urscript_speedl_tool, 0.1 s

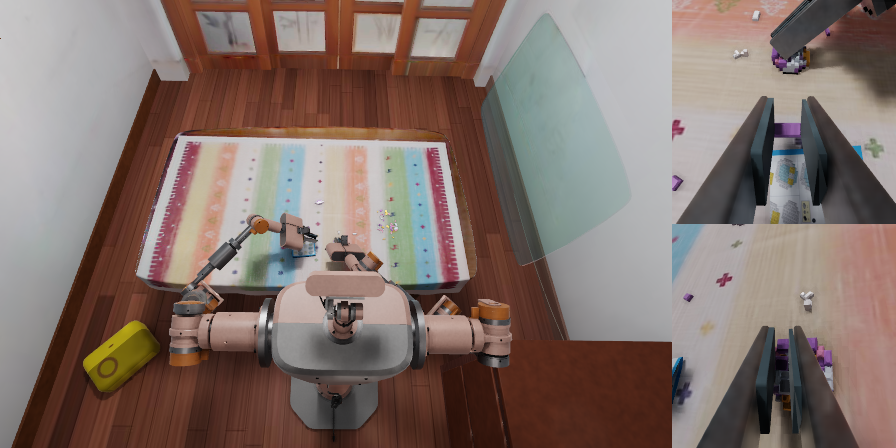R 28 1395 671, -27 61 75, 95 30 9, 7. L -71 1365 665, 76 64 6, 7 1 -100, 14. Camera 1425, 1 88 47, 100 -2 0

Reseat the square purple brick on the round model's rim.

speedl(in_tool([0.013, -0.002, -0.012, 0.00, 0.00, 0.00]), a=5) # right
rq_move(239) # right
speedl(in_tool([0.000, 0.000, 0.000, 0.00, 0.00, 0.00]), a=5) # left
rq_move(222) # left
